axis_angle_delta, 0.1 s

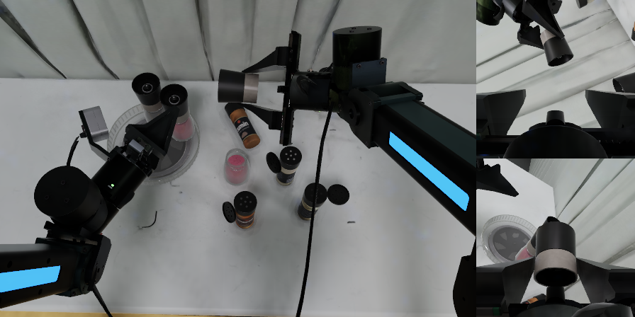R 516 0 231, 32 87 -38, 82 -5 56, 51. L 438 118 247, 85 -53 2, 23 34 -91, 79. Camera 149 1 719, 44 2 -90, 3 -100 -1

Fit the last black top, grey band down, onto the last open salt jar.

right position: -1.2 2.8 0.8; rotation: 0.73 0.63 0.26 11.3; gripper: 3.2
left position: 0.0 0.0 0.0; rotation: -0.84 0.52 0.18 0.1; gripper: 8.0
